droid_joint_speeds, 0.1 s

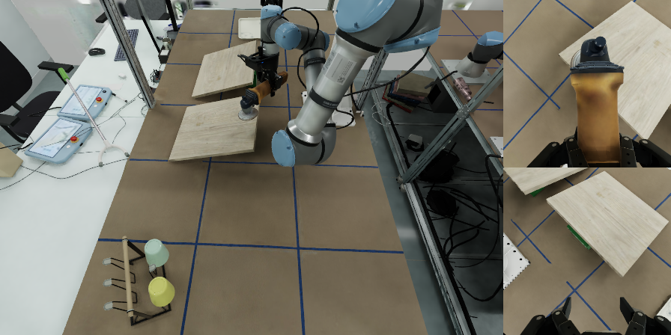R joints 53 -103 142 -87 127 9, 320 -423 294, 5 17 -98, 69 -72 -9, 83. L joints -32 -128 -128 -46 -108 -107, 336 201 267, -1 15 -99, 67 -73 -11, 54. Camera 374 1121 1000, 3 -57 -82, -100 -3 -1

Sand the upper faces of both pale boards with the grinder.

[0.00, 0.00, 0.00, 0.00, 0.00, 0.00, 0.06, -0.05, 0.10, -0.04, -0.05, -0.03, 0.21, 0.83]
